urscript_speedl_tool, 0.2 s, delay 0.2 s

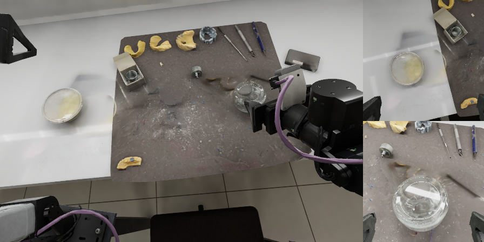R 171 457 263, -31 52 79, 93 2 36, 90. L -322 256 261, 6 89 45, 99 0 -13, 90. Camera 556, -6 91 41, 100 7 0

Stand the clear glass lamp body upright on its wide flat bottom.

speedl(in_tool([-0.014, -0.004, 0.020, 0.00, -0.01, 0.01]), a=5) # right
rq_move(0) # right
speedl(in_tool([0.000, 0.000, 0.000, 0.00, 0.00, 0.00]), a=5) # left
rq_move(0) # left
